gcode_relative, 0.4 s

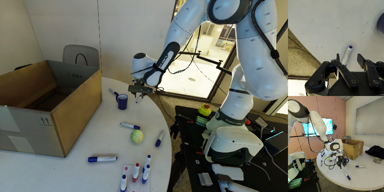R 515 -224 68, -4 -27 -96, 100 3 -5, 52. Camera 445 532 553, 4 -85 -53, -98 -13 14

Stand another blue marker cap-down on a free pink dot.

G91 G1 X-0.1 Y-7.0 Z-25.3 A0.1 B-0.5 C-2.3 S52.2
